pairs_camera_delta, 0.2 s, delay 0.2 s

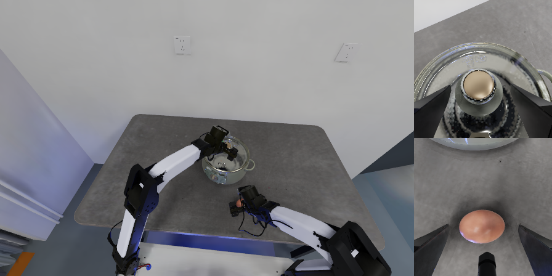R 171 313 805, -12 25 96, 97 -16 16, 88. L 95 45 833, 47 3 88, 76 49 -43, 78. Camera 828, 2 -68 -73

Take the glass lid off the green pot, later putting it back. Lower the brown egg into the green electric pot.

R: position x=-4 y=+0 z=+10 rotation rx=+0.3 ry=-0.5 rz=+0.4 grip=-14 | L: position x=+4 y=-2 z=+8 rotation rx=+0.6 ry=+0.3 rz=-0.3 grip=-15
